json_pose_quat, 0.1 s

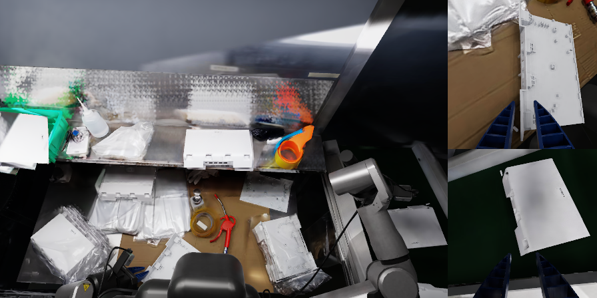R 359 -578 380, 2 -65 -76, -99 9 -11, 31. L 144 250 56, 33 -57 -75, -48 -79 39, 24. Camera 42 -45 1269, 49 0 -87, 4 -100 2
{"right": {"position": [0.359, -0.578, 0.380], "rotation": [0.220, 0.618, -0.706, 0.267], "gripper": 0.031}, "left": {"position": [0.144, 0.250, 0.056], "rotation": [0.261, 0.915, -0.193, 0.238], "gripper": 0.024}}

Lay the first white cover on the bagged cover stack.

{"right": {"gripper": 0.030}, "left": {"position": [0.148, 0.242, 0.036], "rotation": [0.262, 0.915, -0.193, 0.238], "gripper": 0.020}}
